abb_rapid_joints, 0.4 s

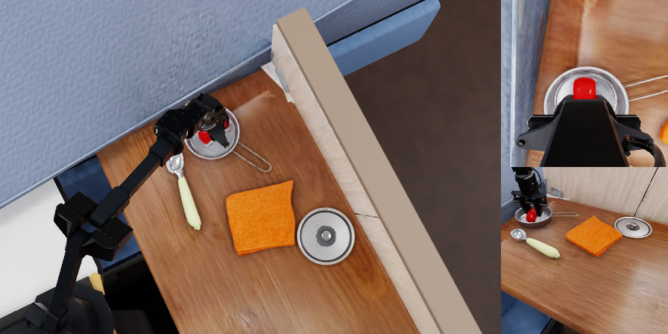R joints 29 37 -16 -2 59 16, 389 214 28, 14 3 -99, 23 -97 1, 29. Camera 309 -111 1356, 8 17 -98, 90 -44 0
MoveAbsJ [29.2,37.0,-15.5,-2.5,58.5,16.2], vmax, fine, tool0;
g_MoveTo 29.4;

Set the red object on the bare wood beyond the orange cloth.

MoveAbsJ [28.5,33.8,-17.9,-2.5,64.6,15.3], vmax, fine, tool0;
g_MoveTo 0.0;
